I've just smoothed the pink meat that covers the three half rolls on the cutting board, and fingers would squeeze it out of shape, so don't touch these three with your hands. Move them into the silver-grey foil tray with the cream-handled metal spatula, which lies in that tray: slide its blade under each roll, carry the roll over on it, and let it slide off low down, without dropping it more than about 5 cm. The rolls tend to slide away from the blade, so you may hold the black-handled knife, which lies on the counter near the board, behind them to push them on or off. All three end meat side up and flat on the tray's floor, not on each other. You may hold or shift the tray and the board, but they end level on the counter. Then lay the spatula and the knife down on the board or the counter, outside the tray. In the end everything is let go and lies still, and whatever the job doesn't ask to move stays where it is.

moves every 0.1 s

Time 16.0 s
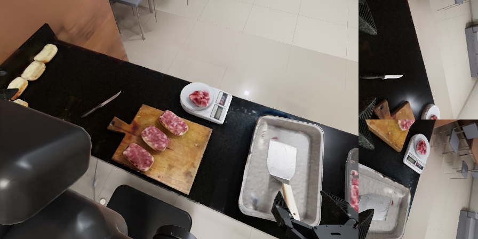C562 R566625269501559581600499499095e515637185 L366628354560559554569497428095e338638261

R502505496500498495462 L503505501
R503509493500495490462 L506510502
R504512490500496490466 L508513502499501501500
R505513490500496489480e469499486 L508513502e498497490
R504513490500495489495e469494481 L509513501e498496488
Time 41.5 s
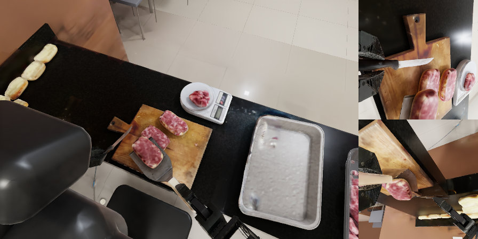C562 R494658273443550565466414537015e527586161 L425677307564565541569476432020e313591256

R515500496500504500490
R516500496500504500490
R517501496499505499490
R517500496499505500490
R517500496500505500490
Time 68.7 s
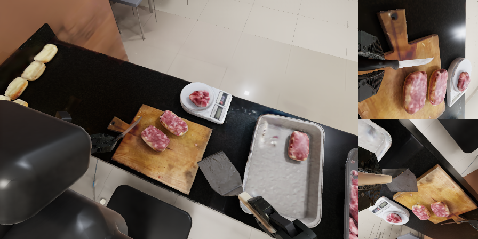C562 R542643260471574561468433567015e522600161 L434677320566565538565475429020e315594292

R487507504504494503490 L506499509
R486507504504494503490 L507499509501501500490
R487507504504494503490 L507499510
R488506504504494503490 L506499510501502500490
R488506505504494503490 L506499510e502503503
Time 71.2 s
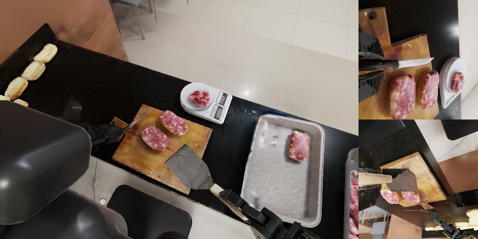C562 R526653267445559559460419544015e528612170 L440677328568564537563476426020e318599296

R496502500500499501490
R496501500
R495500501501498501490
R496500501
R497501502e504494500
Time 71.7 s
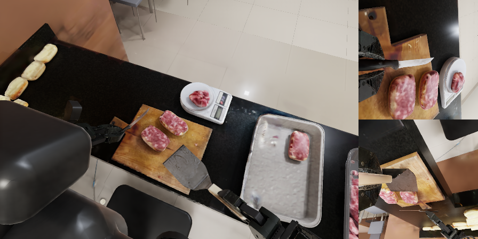C562 R525653267444559559460419543015e529612171 L440677328568564537563476426020e318599296

R497501502501499502490e505493499
R496501499
R497501499
R498500499
R498500500
R498500500
R498500500
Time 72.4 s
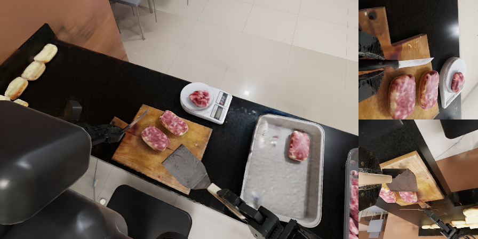C562 R524654268443557559460418541015e530610170 L440677328568564537563476426020e318599296

hold
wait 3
R498505501 L502503497498501501490
R497511503 L505507495497501502490
R497514504 L507506496498500502490
R496513505 L508505497498500502490
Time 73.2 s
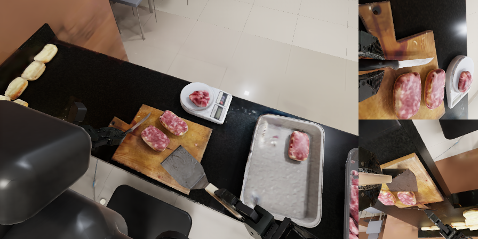C562 R523658269443558558460418542015e529613171 L441680326566568533563475427020e319606294

R496512505e500502501 L508505496498500503490
R496512505e501500501 L508505497498500503490
R496512502 L508504496
R496512503 L505503499499500501490
R496511505 L502503499
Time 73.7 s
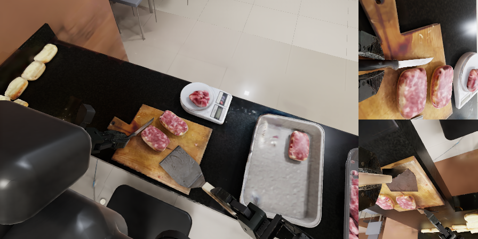C562 R521664270443557558461418542015e528615172 L444683323563571530564475427020e322614292

R494509507e503496500 L502500502
R493506508e506491498
R490504506
R489503507
R493503504
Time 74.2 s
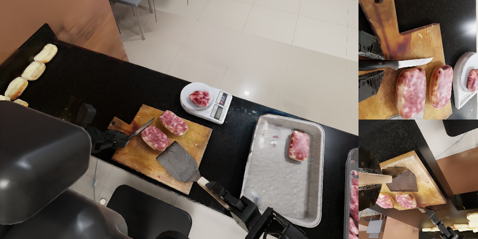C562 R518666275443556559461417541015e529613172 L444683324563571531564475427020e322615292

R497503500
R500503499
R500503499
R500503499
R500502499
R501502498
R501502498
R501502499
R501502499
R501502499
R501502499
R501502499
R501502499e508486497
R501502499e514473495
R500501498e517466495
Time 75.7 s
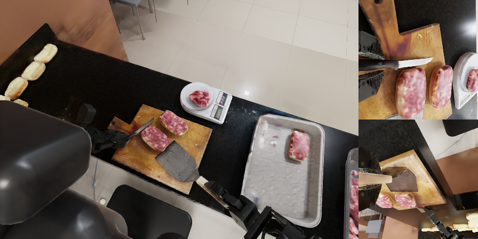C562 R517666275442556559461417541015e532609171 L444683324563571531564475427020e322615292

R500501498e516468497
R500502499
R499502499
R499502500
R499502500
R499502500
R499502500
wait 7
R495502505
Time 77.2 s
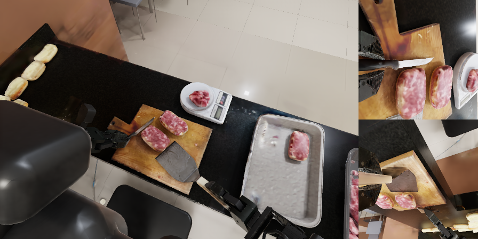C562 R517666275443557559461418542016e534604170 L444683324563571531564475427020e322615292

R491502509
R487501512500499499490
R486500513
R486500512
R486500512
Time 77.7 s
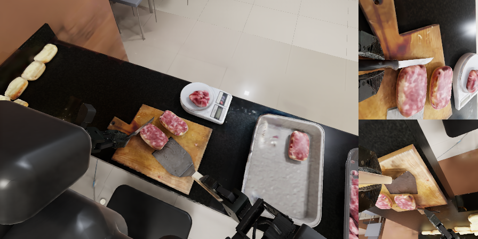C562 R513667280444559558460419543018e536604172 L444683324563572531564475427020e322615292

R487499511
R487499511
R486499512
R486499513
R485499512
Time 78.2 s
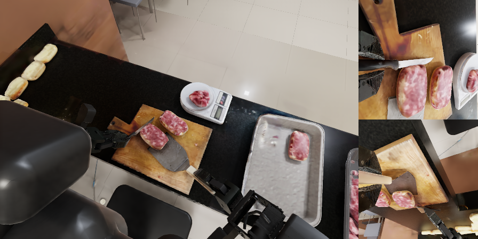C562 R508667285444559558459419543018e538604174 L444683324563572531564475427020e322615292

R485499512
R485499512
R487499511501499501490
R486499511
R485499511
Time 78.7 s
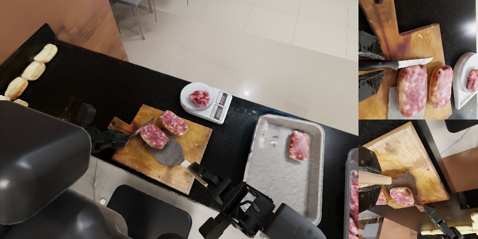C562 R504667290444559557459420543019e542604177 L444683324563571531564475427020e322615292

R485499511 L499500500
R485499512
R485499511
R487498508 L498498503
R489498506 L495497505
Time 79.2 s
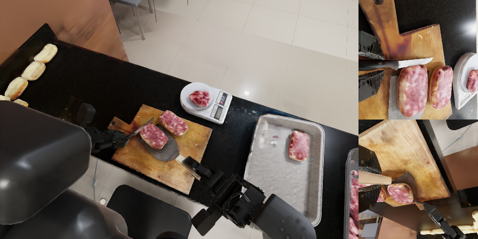C562 R499667295443560557459420543019e544604181 L444683324563572531564475427020e322613292

R493498503 L494494507502500499490
R495497501502500502490 L493494507
R496496500503500502490 L493496504501500499490
R497493500503500503490 L495492504503500497490
R498489499504501504490 L495489503504500496490
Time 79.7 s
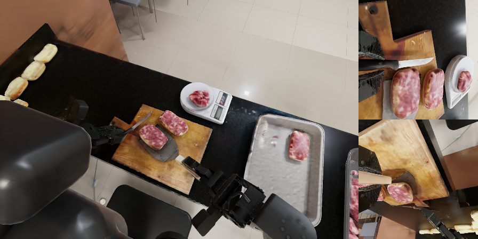C562 R499666294442559557459419542017e544605181 L442678327566567534563475426020e319605295

R498489500504501504490 L496493500503500497490
R498491502504501503484 L497499498
R497491503504501503485 L498501499
R496489504504501504485
R496488504504501504490
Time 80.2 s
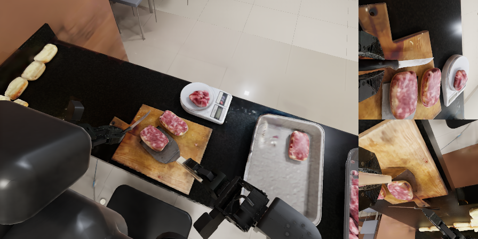C562 R500665293442558557459418541015e543605179 L441677327567565535562475426020e318601296

R496486505504501504490
R495486506504501504490
R494485506505501505490
R493485506505501505490
R493485506505501505490
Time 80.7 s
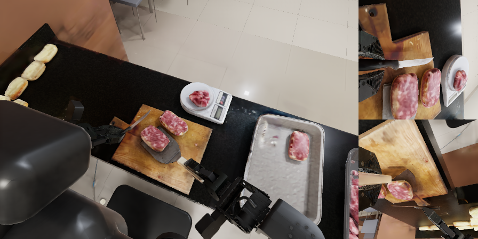C562 R501664292442557558460418541015e542605178 L441677327567565535563475426020e318601296

R493485506505501504490
R493485507505501504490
R493485507505501505490
R493485506505501505490
R493485506505501505490
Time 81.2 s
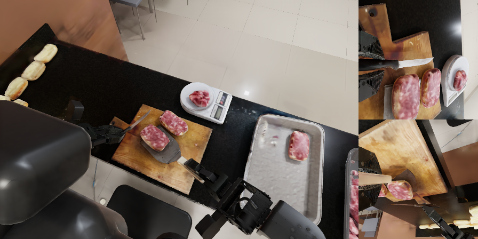C562 R501663292442556558460417540015e542605178 L441677327567565535563475426020e318601296

R494485507505501505490
R493484507505501505490
R494485507504501504490
R493485506504501504490
R493485506505500504490
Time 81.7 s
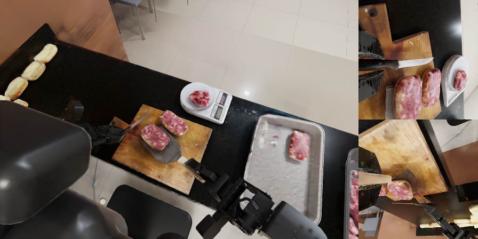C562 R501662292441556559461417540015e541605177 L441677327567565535563475426020e318601296

R492486507505500505490
R493487507504501505490
R493488507504501504490
R493488507504501504490
R493488507504501504490
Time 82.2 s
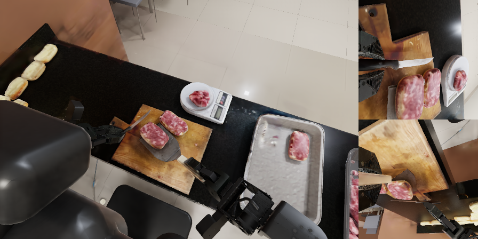C562 R501661293441554560462416539015e542604177 L441677327567565535563475426020e318601296

R494490504503500503490
R496493503503500502490
R498496502
R499498501
hold
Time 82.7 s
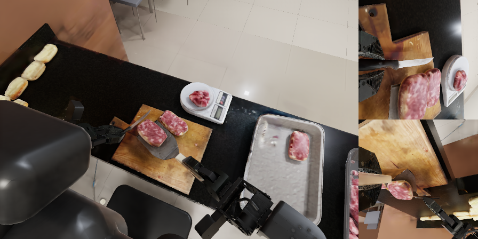C562 R499659293440552561464414537015e542603177 L441677327567565535563475426020e318601296

hold
hold
hold
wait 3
R506500498500502500490
R511500495499504500490
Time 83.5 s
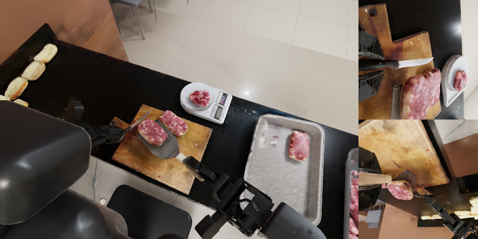C562 R501658293441551562465414537015e541603176 L441677327567565535563475426020e318601296

R514500493499505500490
R514500492499505500490
R514500493499506500490
R514501493500506500490
R513500493500505500490
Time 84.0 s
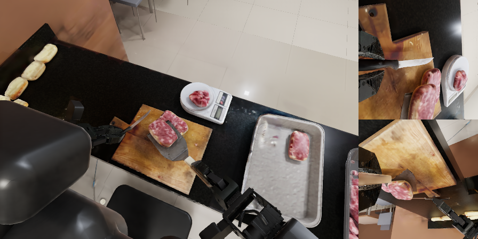C562 R507658290446552567468414540015e535603171 L441677327567565535563475426020e318601296

R513500493499505500490
R514500493499505500490
R513500493499505500490
R514500494500506500490
R514500493500506500490
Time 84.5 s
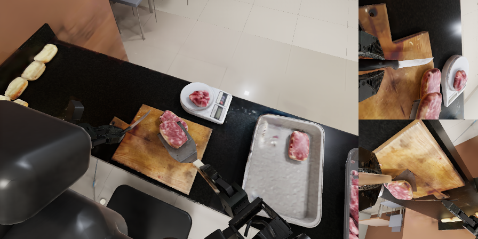C562 R514658287453552571471415544015e529603166 L441677327567565535563475426020e318601296

R514500493499506500490
R514500493499505500490
R513500494500505501490
R513500494500505501490
R514500494499506500490
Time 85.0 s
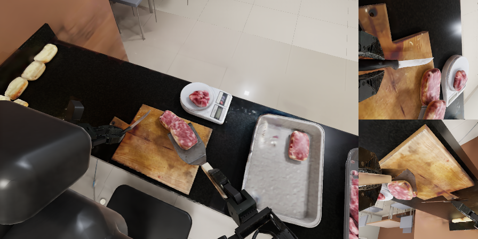C562 R521658284460553575475415547015e524603163 L441677327567565535563475426020e318601296

R515499495499506500490
R514499495500506500490
R514500494500506500490
R515500494499506500490
R514500495499506500490
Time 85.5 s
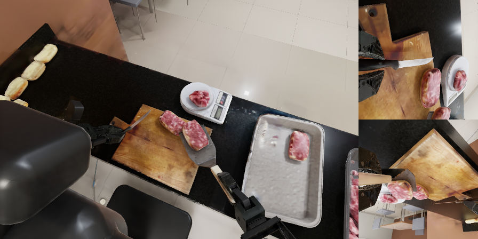C562 R528657281468553578480415549015e519602161 L441677327567565535563475426020e318601296

R514500495500506500490
R514500495500506500490
R516499496499507500490
R515499496499507501490
R514499495499506500490
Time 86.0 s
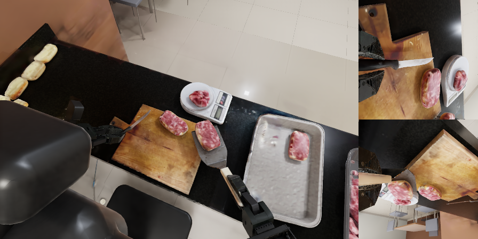C562 R534657280476554581485416552015e515601159 L441677327567565535563475426020e318601296

R513500495499505500490
R514499497499506500490
R515498498499506500490
R515497498499506500490
R514497498498506500490
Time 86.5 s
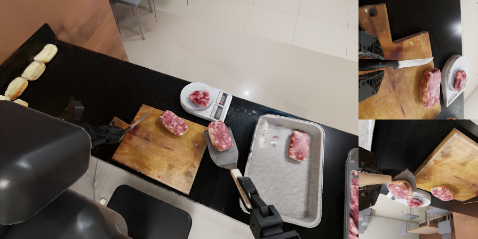C562 R543656278485556582491417555015e513601158 L441677327567565535563475426020e318601296

R514497498498507500490
R513497498499506500490
R513497499499506500490
R514497499498506500490
R514496500498506500490
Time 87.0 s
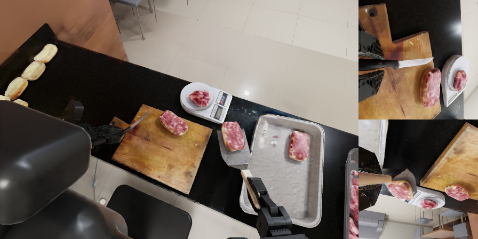C562 R550654277495558581498419558015e511600157 L441677327567565535563475426020e318601296

R514497500498506500490
R514497500498506500490
R513497500498506500490
R513496501499505500490
R513496502499505500490
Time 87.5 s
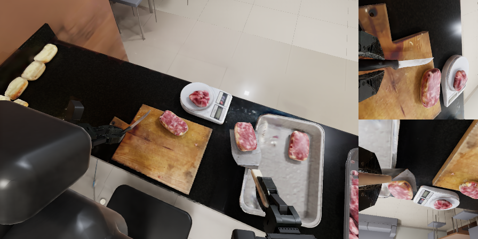C562 R557653277504561579505420560015e511600157 L441677327567565535563475426020e318601296

R515496503498506500490
R514495504499505500490
R513495504499505500490
R514496503498505500490
R513496504499505500490
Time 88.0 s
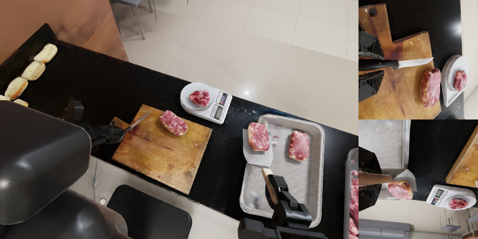C562 R564652278511563577511422562015e512601157 L441677327567565535563475426020e318601296

R512496505499504500490
R510496504499504500490
R509496504499503500490
R508497504499503500490
R508497504
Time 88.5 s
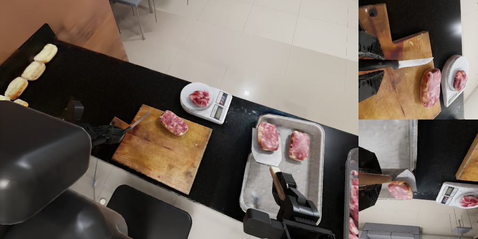C562 R570650279517565574517424563015e514602158 L441677327567565535563475426020e318601296

R506497504500502500490
R507498503499503500490
R506498502
R504498503500501500490
R505498502
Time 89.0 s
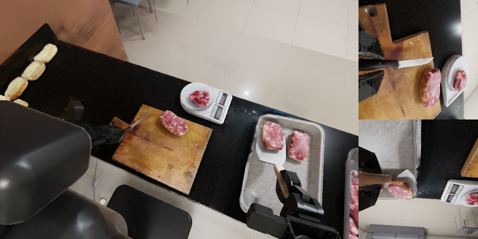C562 R573650280520565573520424562015e516602159 L441677327567565535563475426020e318601296

R505499502499501499490
R504499502499501500490
R504498502500501500490
R502498502
R503499502500501499490
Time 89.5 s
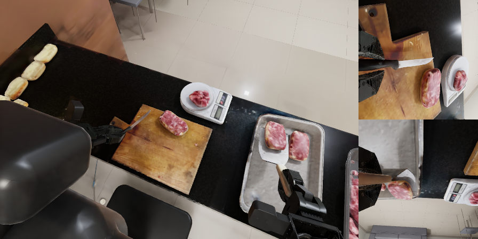C562 R575649280521566572521425562015e517602160 L441677327567565535563475426020e318601296

R503499502
R502499502499500500490
R502499502
R503498502500501500490
R504499501
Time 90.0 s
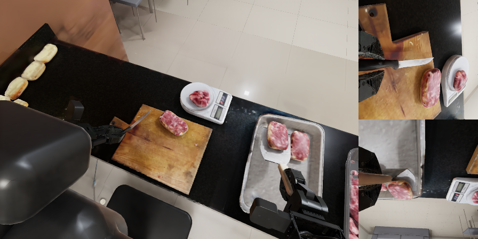C562 R576649281522566572522425562015e518603160 L441677327567565535563475426020e318601296

R502499502
R502499502499501500490
R503499502
R502499502
R502499502
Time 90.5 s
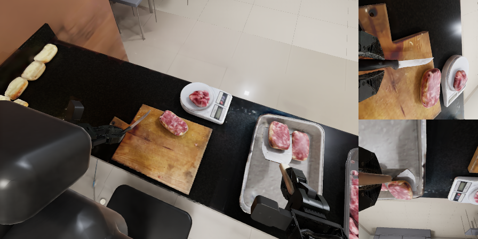C562 R577649281523567571523425562015e518603161 L441677327567565535563475426020e318601296

R503499501500501499490
R502499501
hold
hold
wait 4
R502504505497500501490
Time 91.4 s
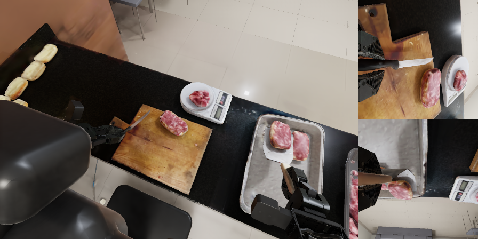C562 R577648281524566571523425562015e519603161 L441677327567565535563475426020e318601296

R504508509495500502490
R503508513494499503490
R502506510495499502490
R503501512494499502490
R504499513492500503490
